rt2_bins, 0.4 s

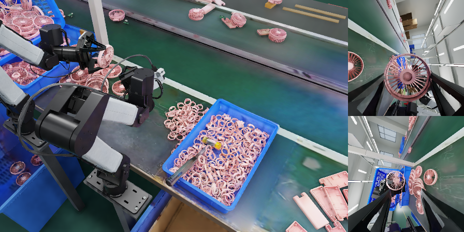R 299 -45 178, 58 79 -18, 13 -30 -94, 62. L 326 105 182, 55 -83 -9, -9 -17 98, 89. Camera -215 -559 775, 55 36 -75, 55 -84 0

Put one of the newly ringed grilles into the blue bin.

0 130 99 122 72 139 112 95 136 158 123 176 122 159 56
